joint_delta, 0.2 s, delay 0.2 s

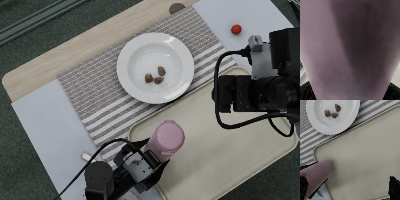R joints -25 74 84 -77 -16 6, 266 -298 250, 45 10 -89, -39 -87 -30, 90. L joints -38 115 40 54 39 21, 285 -128 63, 18 -95 -27, -98 -15 -11, 65. Camera 116 -6 956, 30 -19 -93, -52 -85 0

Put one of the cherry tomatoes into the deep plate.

R404552480507483296501 L453488474570542422489
